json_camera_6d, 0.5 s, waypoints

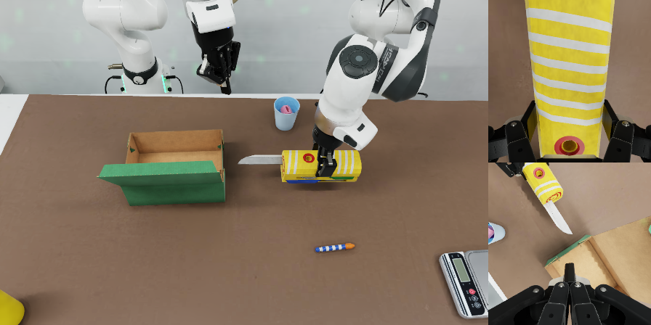R -40 -159 818, 14 70 70, -51 66 -55, 0. L 186 1 967, -5 54 84, 3 84 -53, 69. Camera 896, 0 -59 -81
{"right": {"position": [-0.040, -0.159, 0.818], "rotation": [0.847, 0.283, -0.450, -0.513, 0.658, -0.551], "gripper": 0.000}, "left": {"position": [0.186, 0.001, 0.967], "rotation": [0.998, -0.002, 0.060, 0.034, 0.844, -0.535], "gripper": 0.069}}

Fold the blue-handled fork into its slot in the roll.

{"right": {"position": [-0.040, -0.170, 0.823], "rotation": [0.852, 0.268, -0.451, -0.498, 0.682, -0.536], "gripper": 0.000}, "left": {"position": [0.200, 0.039, 1.011], "rotation": [1.000, 0.004, -0.001, -0.004, 0.826, -0.564], "gripper": 0.029}}
